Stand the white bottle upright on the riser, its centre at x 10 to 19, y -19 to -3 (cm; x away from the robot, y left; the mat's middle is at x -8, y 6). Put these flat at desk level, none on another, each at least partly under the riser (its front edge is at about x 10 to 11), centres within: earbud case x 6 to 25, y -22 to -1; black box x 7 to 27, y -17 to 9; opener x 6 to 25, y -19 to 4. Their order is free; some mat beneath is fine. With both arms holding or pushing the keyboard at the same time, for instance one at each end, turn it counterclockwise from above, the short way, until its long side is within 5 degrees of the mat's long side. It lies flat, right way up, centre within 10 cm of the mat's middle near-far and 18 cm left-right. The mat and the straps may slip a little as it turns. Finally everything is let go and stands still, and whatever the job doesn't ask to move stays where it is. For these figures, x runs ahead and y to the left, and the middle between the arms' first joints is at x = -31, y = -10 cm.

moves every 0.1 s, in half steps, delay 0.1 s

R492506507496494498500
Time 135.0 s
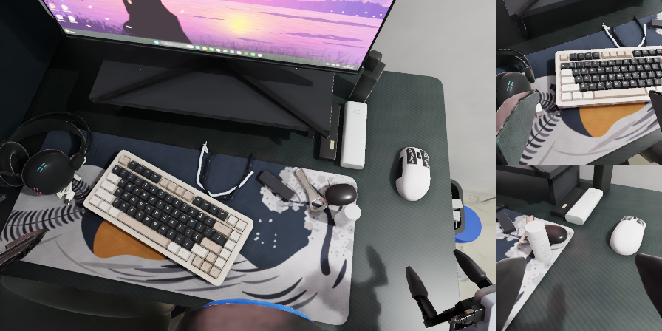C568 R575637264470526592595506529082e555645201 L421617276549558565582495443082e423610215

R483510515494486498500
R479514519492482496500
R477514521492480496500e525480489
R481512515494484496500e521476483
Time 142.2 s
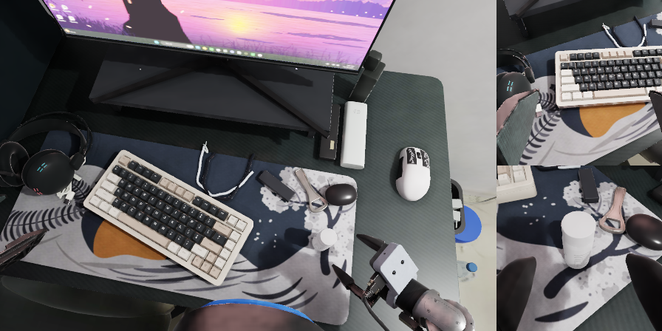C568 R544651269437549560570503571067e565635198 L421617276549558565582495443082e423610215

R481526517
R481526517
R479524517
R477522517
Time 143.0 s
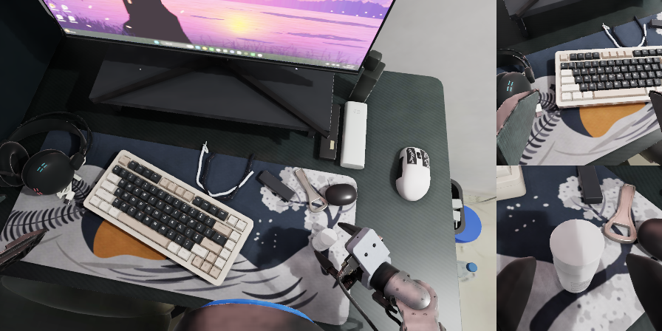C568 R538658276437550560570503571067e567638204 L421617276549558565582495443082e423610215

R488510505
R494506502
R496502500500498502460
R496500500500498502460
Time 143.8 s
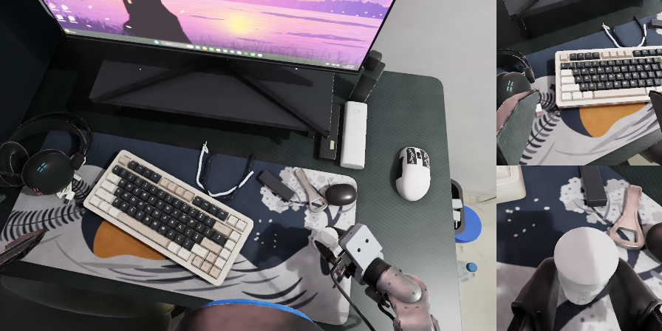C568 R536660277437550559570504571031e567639206 L421617276549558565582495443082e423610215

R496498500500498500469
R492450502
R488402505
R486416499
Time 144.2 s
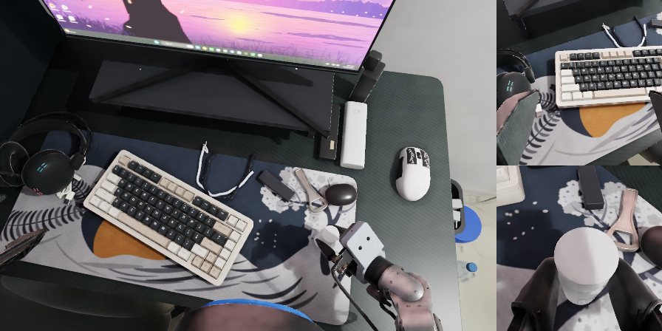C568 R536655278437550560570503571031e568639208 L421617276549558565582495443082e423610215

R493468490
R496498492
hold
hold
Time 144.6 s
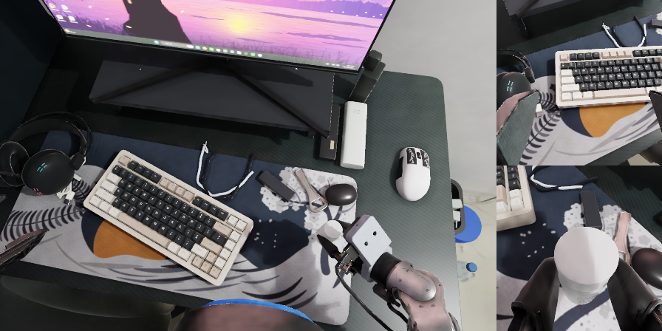C568 R535648278437550559570504572031e571638213 L421617276549558565582495443082e423610215

hold
hold
R484462527502508500490
R471428554502516500490
R456414561496516502490
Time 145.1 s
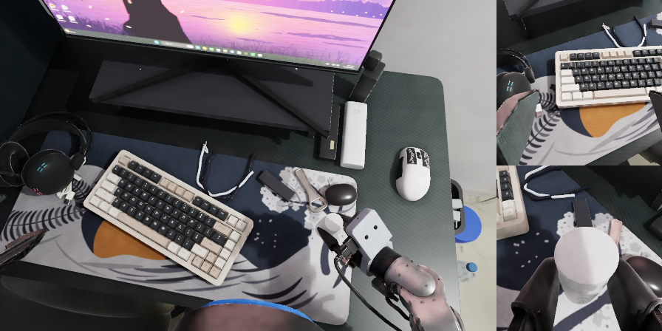C568 R534642283440547564573501568031e574636219 L421617276549558565582495443082e423610215

R455432549484514499490
R470472532478512503490
R472488534483514513490
R474500530489508513490
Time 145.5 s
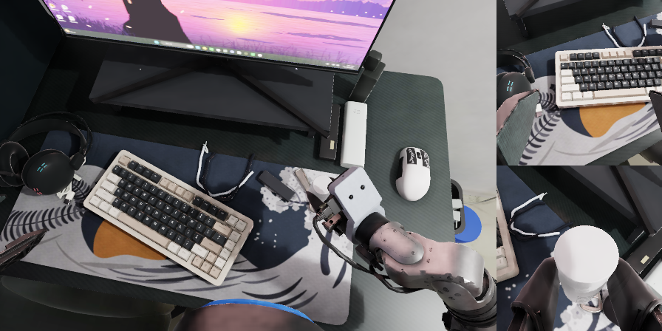C568 R528630292446550568578499563031e580621241 L421617276549558565582495443082e423610215

R484494533496508506490
R488496533498508504490
R488494535500508504490
R488492535500508502490
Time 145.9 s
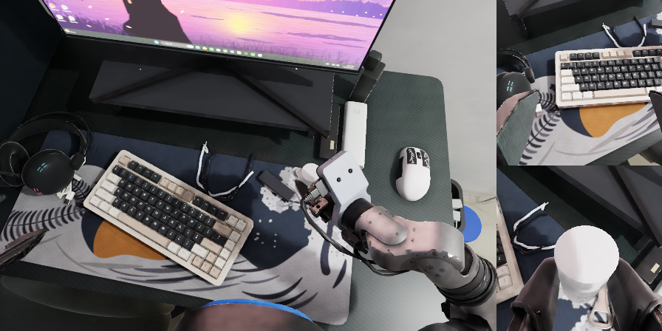C568 R524629297447550568580503560031e579618246 L421617276549558565582495443082e423610215

R490492533500508502490
R490496533500508502490
R488498533500508502490
R488496537500508502490
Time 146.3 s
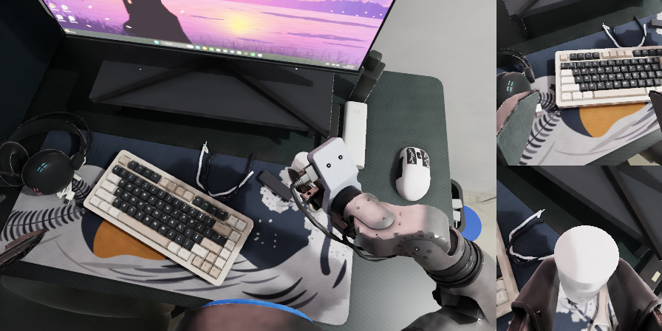C568 R521629302448551569581503558031e576618251 L421617276549558565582495443082e423610215

R490496539502508502490
R490496539502508502490
R490496539502508500490
R490494539504508500490
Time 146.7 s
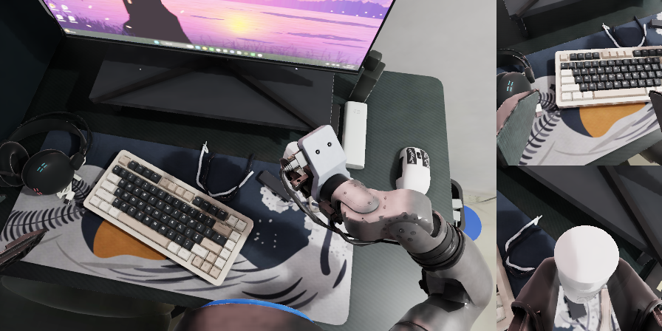C568 R518630307450551570583505556031e573619256 L421617276549558565582495443082e423610215

R490494537504506500490
R490492537504506500490
R488490537504506500490
R488492537502506500490
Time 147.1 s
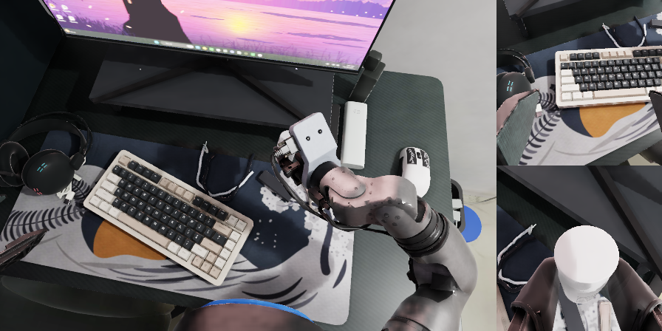C568 R516630312452551571584504553031e569619260 L421617276549558565582495443082e423610215

R488492537502506500490
R488492539504506500490
R488492539504506500490
R486490539504506502490
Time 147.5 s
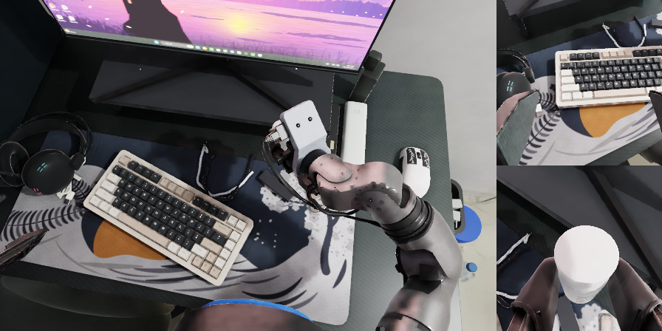C568 R514631317454552572586504551031e565619263 L421617276549558565582495443082e423610215

R486488537504506502490e469504520
R486488535506506502490e469504518
R488486537506506500490
R492482540506506500490
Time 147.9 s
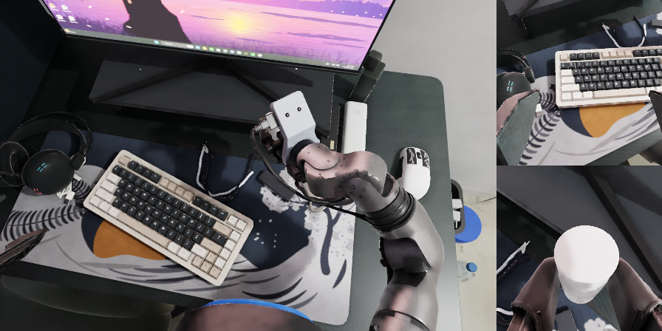C568 R511632322456552573587505549031e560620266 L421617276549558565582495443082e423610215

R484484539504506500490
R484488537504506500490
R484486537506506502490
R486486537506504502490
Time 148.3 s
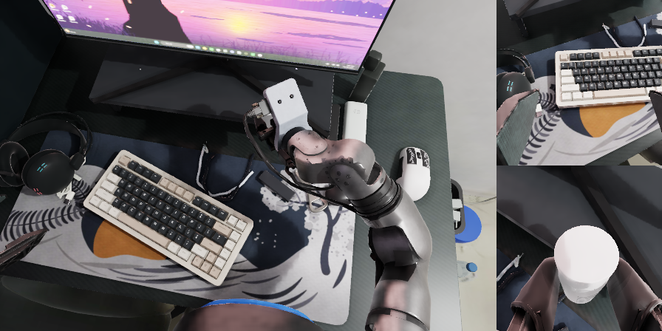C568 R508633328458552574588504546031e556618269 L421617276549558565582495443082e423610215

R484484535506504502490
R482484537506504500490
R482484535506504500490
R484484535506504500490
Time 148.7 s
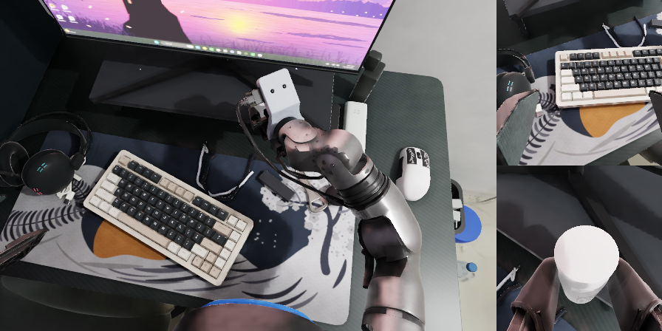C568 R506633333460552575589504544031e552617271 L421617276549558565582495443082e423610215

R486486531504504500490
R484484529504504500490
R486482527506504500490
R488482525506502500490
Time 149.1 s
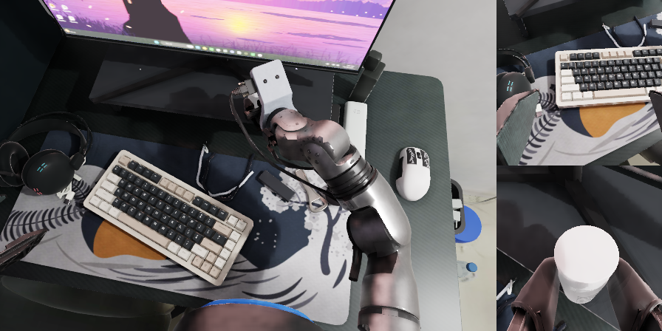C568 R504634338462552576591505542031e547615272 L421617276549558565582495443082e423610215

R489482521506502500490
R487480519506502500490
R485480519506500500490
R487480519506500500490
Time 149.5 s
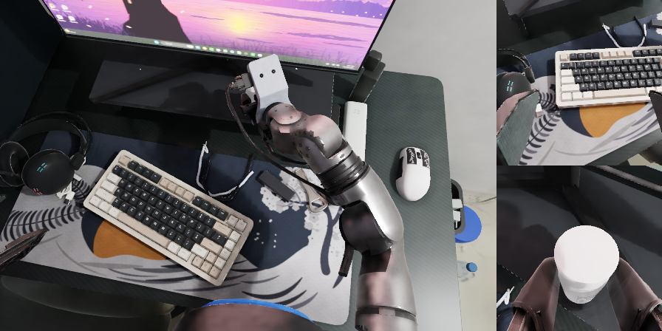C568 R503634340463553577591505540031e544614273 L421617276549558565582495443082e423610215

R489480517506500500490
R489480515506500500490
R489478513508500498490
R489482509508500498490
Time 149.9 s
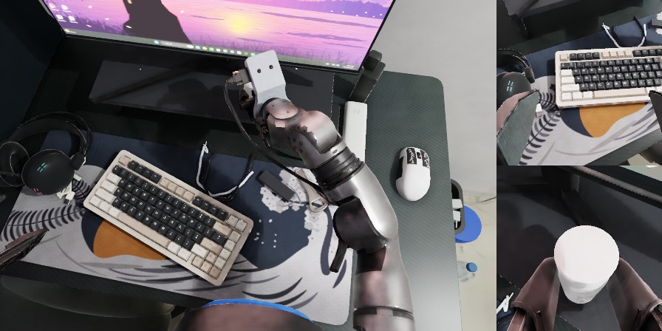C568 R502634342464553577592505540031e542612274 L421617276549558565582495443082e423610215

R492486507508498500490
R492486505506498500490
R492492504
R494494504
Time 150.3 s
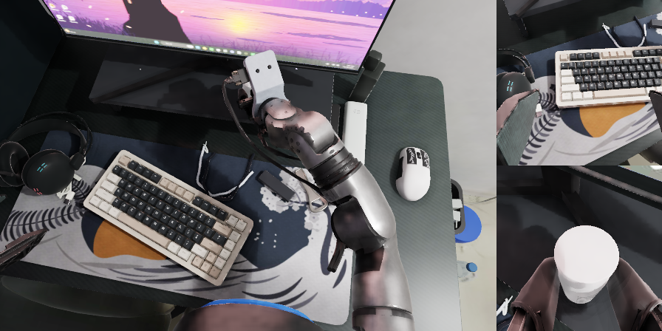C568 R502635343464552577592505540031e542613274 L421617276549558565582495443082e423610215

R492494504
R492496504
R492498502
R492498500
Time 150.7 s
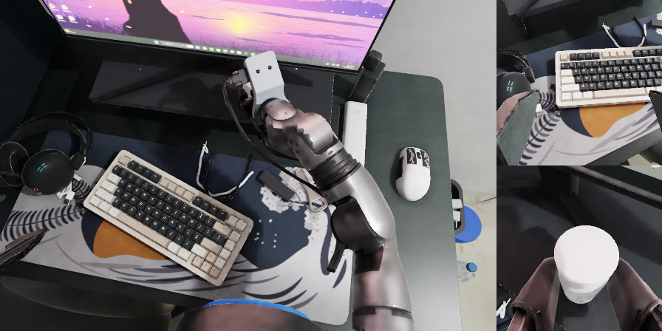C568 R502635344464551578592505539031e542613274 L421617276549558565582495443082e423610215

R494498500
R494498500502498498529
R494498500502498498529
R494496500502498498524
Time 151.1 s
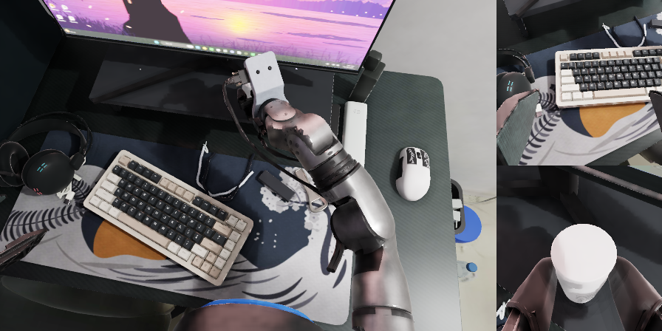C568 R502635344464550579592505539035e542613274 L421617276549558565582495443082e423610215

R490488501504498498506
R490486501
R492486502
R494486502
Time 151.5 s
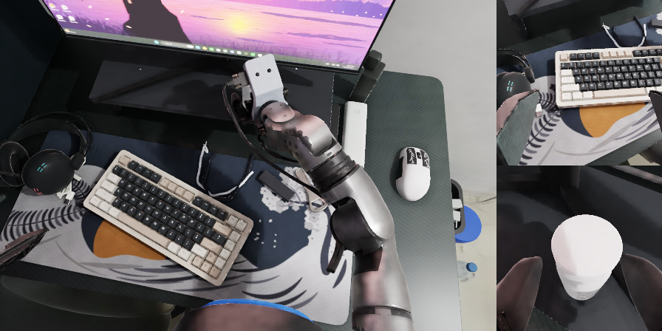C568 R502637343464551578592505539059e541614273 L421617276549558565582495443082e423610215

R494486502
R494486502
R494486502
R494486502
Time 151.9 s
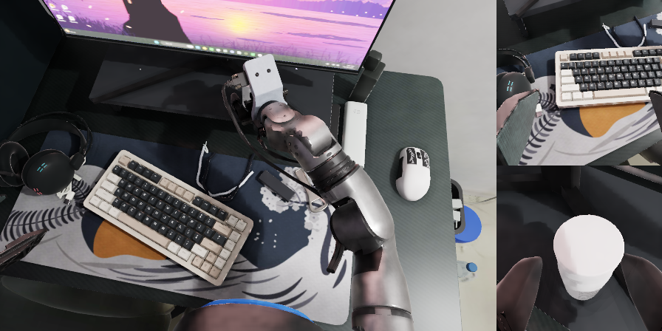C568 R501637343464551578592505540059e541614273 L421617276549558565582495443082e423610215

R494486502
R494486504
R494486504
R496486504
R494486502
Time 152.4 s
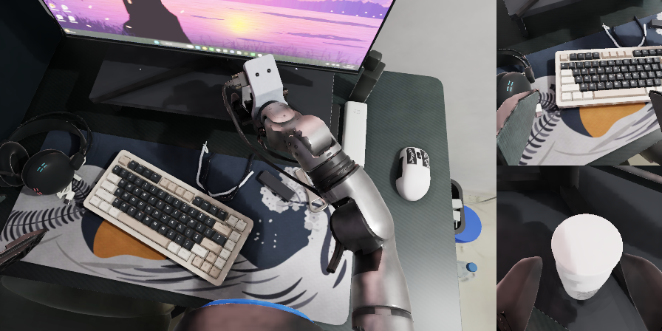C568 R502637343464551578592504539059e541614273 L421617276549558565582495443082e423610215

R494486502
R494486502
R494486502
R494486502
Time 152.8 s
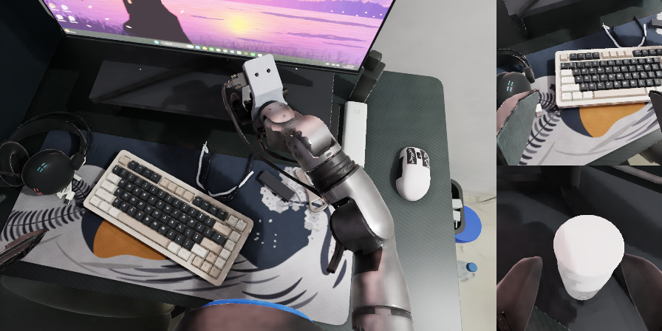C568 R501637343464551578592504539059e541614273 L421617276549558565582495443082e423610215

R494486502
R494486504
R494486504
R496486504
R494486502
R494486502
R494486502
